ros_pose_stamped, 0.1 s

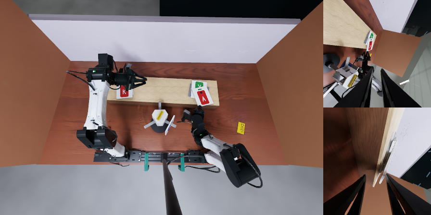R 307 -233 87, 88 -29 -38, 43 13 90, 44. L 373 122 335, 22 -89 -41, 30 -33 89, 16. Camera 23 32 896, 34 -1 -94, 1 -100 1
right_pose: {position: {x: 0.3069, y: -0.2327, z: 0.0865}, orientation: {x: 0.604, y: 0.569, z: 0.268, w: 0.489}}
right_gripper: {position: 0.0443}
left_pose: {position: {x: 0.3726, y: 0.1221, z: 0.3350}, orientation: {x: 0.816, y: 0.191, z: 0.007, w: 0.545}}
left_gripper: {position: 0.0164}

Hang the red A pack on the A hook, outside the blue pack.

right_pose: {position: {x: 0.3241, y: -0.2322, z: 0.1000}, orientation: {x: 0.601, y: 0.560, z: 0.286, w: 0.494}}
right_gripper: {position: 0.0439}
left_pose: {position: {x: 0.3728, y: 0.1220, z: 0.3347}, orientation: {x: 0.816, y: 0.190, z: 0.007, w: 0.545}}
left_gripper: {position: 0.0157}
